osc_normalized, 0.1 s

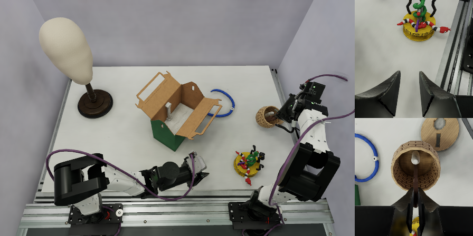R 356 -432 153, 61 -7 -79, -51 -80 -32, 7. L 136 -113 109, 37 -90 -21, -93 -38 -1, 30. Camera -154 3 952, 53 -1 -85, -1 -100 1

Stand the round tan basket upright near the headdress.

[-0.076, -0.019, -0.008, -0.057, 0.051, 0.084, 1.00, 0.000, 0.000, 0.000, 0.000, 0.000, 0.000, 0.38]
